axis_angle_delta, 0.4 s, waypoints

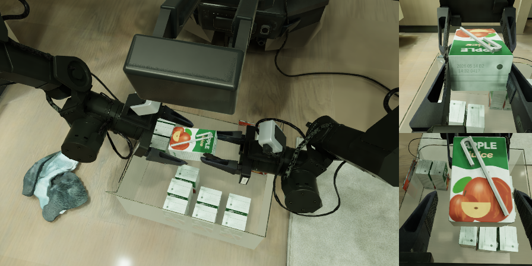R 277 -52 248, -3 91 -41, 100 3 0, 80. L 278 1 249, 3 -100 5, -100 -3 2, 50. Camera 556 42 768, -50 -11 -86, -21 98 0

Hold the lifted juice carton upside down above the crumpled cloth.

right position: 0.2 0.2 -0.1; rotation: 0.01 -0.96 -0.28 0.6; gripper: 3.5
left position: -0.1 0.0 0.0; rotation: -0.83 -0.43 0.35 0.1; gripper: 3.5
